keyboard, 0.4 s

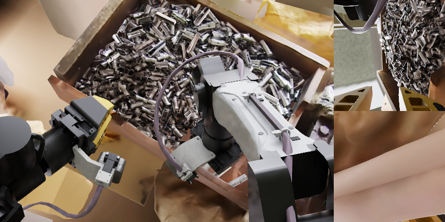R 93 712 181, 1 98 -19, -58 16 80, 18. L -102 553 220, 63 34 70, -23 94 -25, 27. Camera 702, 0 93 37, 100 0 0

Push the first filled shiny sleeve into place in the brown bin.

R> d3 r45 w8 i1 l1 x1 L> x1
